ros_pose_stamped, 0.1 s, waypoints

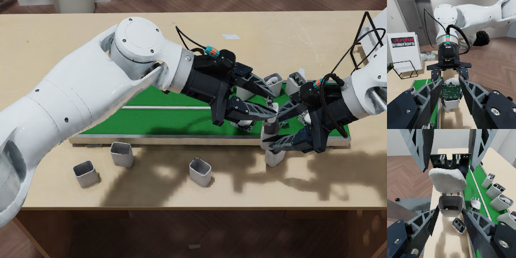R 500 -120 140, 4 72 -69, 100 -6 -1, 42. L 501 -100 227, -8 -91 -40, -99 10 -4, 34. Camera 3 -3 869, 57 4 -82, 4 -100 -2
right_pose: {position: {x: 0.5004, y: -0.1200, z: 0.1400}, orientation: {x: -0.670, y: -0.630, z: -0.282, w: 0.271}}
right_gripper: {position: 0.0420}
left_pose: {position: {x: 0.5011, y: -0.0998, z: 0.2269}, orientation: {x: 0.552, y: -0.629, z: 0.379, w: 0.395}}
left_gripper: {position: 0.0337}

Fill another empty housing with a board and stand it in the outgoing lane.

right_pose: {position: {x: 0.4995, y: -0.1205, z: 0.1394}, orientation: {x: -0.673, y: -0.628, z: -0.284, w: 0.269}}
right_gripper: {position: 0.0000}
left_pose: {position: {x: 0.5006, y: -0.1065, z: 0.2264}, orientation: {x: 0.566, y: -0.601, z: 0.386, w: 0.410}}
left_gripper: {position: 0.0000}
